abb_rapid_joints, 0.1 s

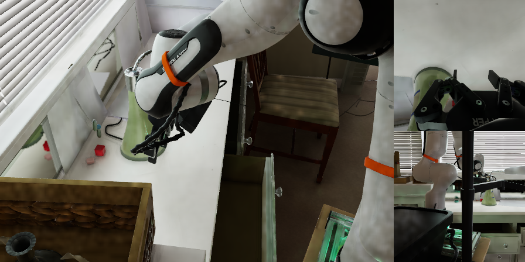R joints -3 11 -9 -131 15 149 -33, 549 -107 93, 13 9 -99, -15 99 7, 70. Camera 106 516 766, 36 -70 -62, -89 -46 0
MoveAbsJ [-3.3,11.4,-9.1,-131.1,15.2,148.8,-33.4], vmax, fine, tool0;
g_MoveTo 70.4;

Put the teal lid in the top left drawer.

MoveAbsJ [-0.1,14.8,-8.6,-125.7,12.6,145.5,-25.6], vmax, fine, tool0;
g_MoveTo 70.3;
